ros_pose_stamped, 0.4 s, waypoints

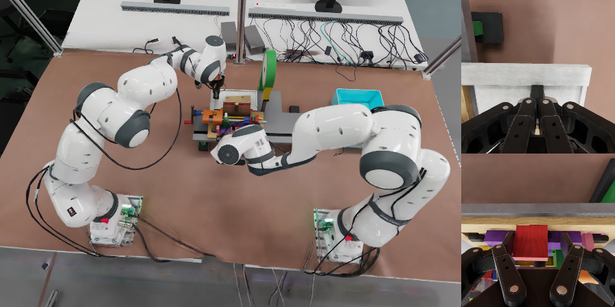R 353 -8 167, 64 -3 -77, 1 100 -3, 64. L 583 92 145, 4 2 -100, 100 6 4, 1. Camera -163 -22 1113, 41 2 -91, 7 -100 1
right_pose: {position: {x: 0.3528, y: -0.0082, z: 0.1668}, orientation: {x: -0.002, y: 0.941, z: -0.015, w: 0.337}}
right_gripper: {position: 0.0642}
left_pose: {position: {x: 0.5834, y: 0.0918, z: 0.1447}, orientation: {x: 0.687, y: 0.726, z: 0.021, w: 0.005}}
left_gripper: {position: 0.0005}

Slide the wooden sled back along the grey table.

right_pose: {position: {x: 0.3524, y: 0.0298, z: 0.1686}, orientation: {x: -0.016, y: 0.946, z: 0.005, w: 0.325}}
right_gripper: {position: 0.0640}
left_pose: {position: {x: 0.5682, y: 0.1312, z: 0.1407}, orientation: {x: 0.695, y: 0.719, z: 0.012, w: -0.010}}
left_gripper: {position: 0.0002}
